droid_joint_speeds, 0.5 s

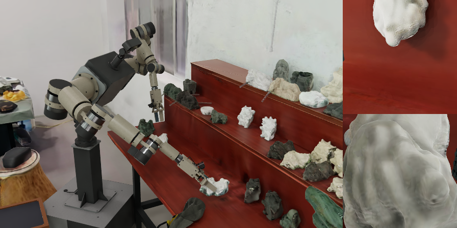R joints 21 61 152 34 -17 8 -72, 763 -462 67, 77 14 -62, 35 -91 23, 72. L joints -117 119 56 -110 -46 -25 -48, 328 31 120, 26 -29 -92, -62 68 -39, 75. Camera 1038 -1740 861, -32 88 -34, 94 34 0

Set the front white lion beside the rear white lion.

[0.12, -0.12, -0.03, 0.58, 0.15, 0.01, -0.29, 0.59, 0.00, 0.00, 0.00, 0.00, 0.00, 0.00, 0.00, 0.01]
